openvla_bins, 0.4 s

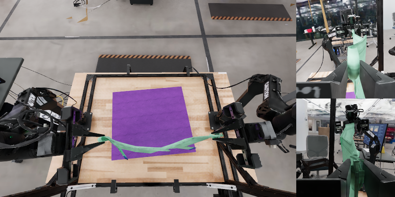R 195 106 393, -99 5 -12, -8 -94 34, 12. L -125 106 357, 99 -8 9, 10 96 -28, 12. Camera 928, -1 -42 -91

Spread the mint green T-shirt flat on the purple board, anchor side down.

133 138 121 125 131 118 0 132 144 127 121 134 135 0
